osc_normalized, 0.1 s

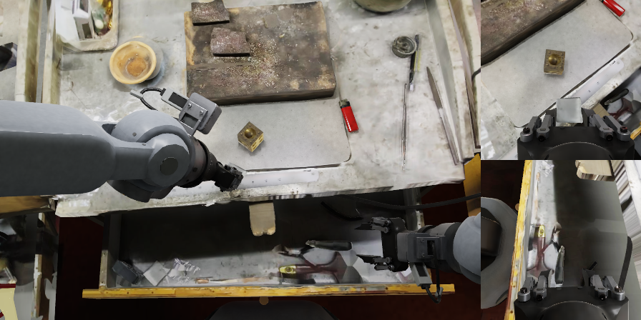R 275 -181 -70, 18 45 -87, 98 1 21, 49. L 383 60 60, 17 -26 -95, -58 -81 12, 39. Camera 142 -3 851, 32 5 -95, -2 -100 -6

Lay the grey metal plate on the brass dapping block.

[0.005, 0.018, -0.112, -0.031, -0.001, -0.045, -0.07, 0.088, -0.019, 0.029, 0.034, -0.036, -0.034, 1.00]
